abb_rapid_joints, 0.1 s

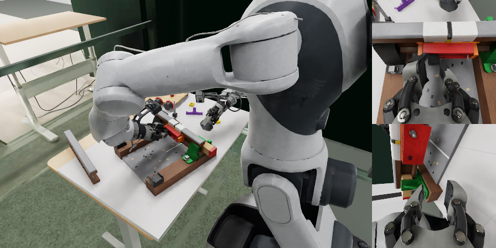R joints -32 -31 -19 -100 23 -19 4, 276 -74 71, 22 86 -46, 20 -50 -84, 39. L joints 7 -64 45 -57 56 -36 51, 375 84 93, -23 -83 -51, -96 26 0, 20. Camera -114 660 698, 44 -67 -60, -83 -55 0
T_ROB_R: MoveAbsJ [-32.4,-31.1,-18.6,-99.9,23.0,-18.9,3.6], vmax, fine, tool0;
T_ROB_R: g_MoveTo 38.8;
T_ROB_L: MoveAbsJ [7.1,-64.2,44.9,-57.3,55.5,-36.3,51.4], vmax, fine, tool0;
T_ROB_L: g_MoveTo 19.8;

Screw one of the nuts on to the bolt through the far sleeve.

T_ROB_R: MoveAbsJ [-27.4,-28.7,-19.2,-102.7,20.3,-12.8,10.3], vmax, fine, tool0;
T_ROB_R: g_MoveTo 37.5;
T_ROB_L: g_MoveTo 0.0;
